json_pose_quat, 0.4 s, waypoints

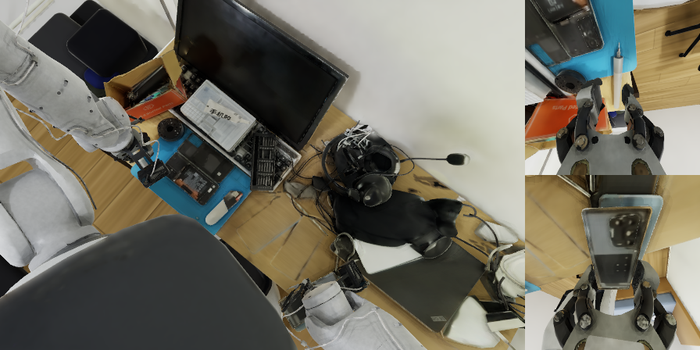R 226 -179 44, 0 0 -100, -21 -98 0, 69. L 127 403 73, 1 3 -100, -100 9 0, 32. Camera 203 -11 1010, 14 16 -98, 75 -66 0
{"right": {"position": [0.226, -0.179, 0.044], "rotation": [0.002, 0.995, -0.104, 0.001], "gripper": 0.069}, "left": {"position": [0.127, 0.403, 0.073], "rotation": [0.013, -0.675, 0.737, 0.009], "gripper": 0.032}}

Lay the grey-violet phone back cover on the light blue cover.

{"right": {"position": [0.228, -0.195, 0.036], "rotation": [0.001, 0.994, -0.113, 0.001], "gripper": 0.056}, "left": {"position": [0.127, 0.404, 0.072], "rotation": [0.013, -0.675, 0.738, 0.010]}}
